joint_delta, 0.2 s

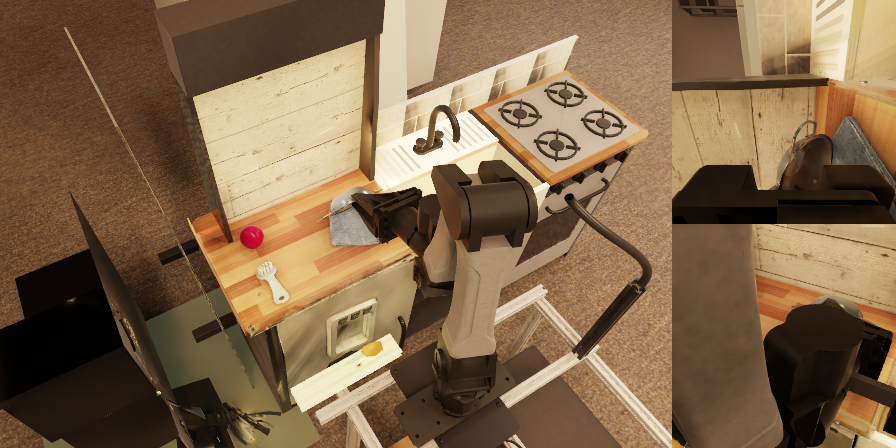R joints -23 106 16 80 -23 88, 376 -42 84, 99 1 -17, -17 3 -98, 18. Camera -165 321 860, 53 -31 -79, -50 -86 0

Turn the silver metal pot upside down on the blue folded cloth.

R489391495319500458508
